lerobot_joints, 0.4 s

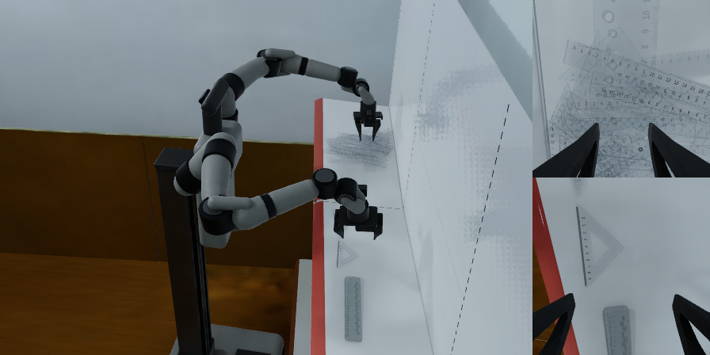R joints -51 71 -28 -120 5 32 -87, 506 -226 111, 9 25 -96, 100 1 9, 83. L joints -87 66 -79 -74 21 2 -76, 501 372 81, 6 -20 -98, -99 -12 -4, 43. Torso joints 708. Base. Camera 491 -1515 1170, -16 81 -56, 98 19 0
{"right_j1.pos": -50.5, "right_j2.pos": 70.8, "right_j3.pos": -28.1, "right_j4.pos": -120.2, "right_j5.pos": 5.4, "right_j6.pos": 32.2, "right_j7.pos": -87.1, "right_grip.pos": 93, "left_j1.pos": -86.8, "left_j2.pos": 65.5, "left_j3.pos": -78.7, "left_j4.pos": -74.2, "left_j5.pos": 21.2, "left_j6.pos": 2.4, "left_j7.pos": -76.2, "left_grip.pos": 48, "t1.pos": 708.4, "forward.pos": 0.0, "left.pos": 0.0, "turn_left.pos": 0.0}

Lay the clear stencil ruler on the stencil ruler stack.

{"right_j1.pos": -55.1, "right_j2.pos": 64.9, "right_j3.pos": -33.5, "right_j4.pos": -121.5, "right_j5.pos": 2.6, "right_j6.pos": 38.8, "right_j7.pos": -86.6, "right_grip.pos": 85, "left_j1.pos": -90.2, "left_j2.pos": 65.1, "left_j3.pos": -81.8, "left_j4.pos": -83.3, "left_j5.pos": 24.0, "left_j6.pos": 10.0, "left_j7.pos": -71.9, "left_grip.pos": 41, "t1.pos": 708.4, "forward.pos": 0.0, "left.pos": 0.0, "turn_left.pos": 0.0}
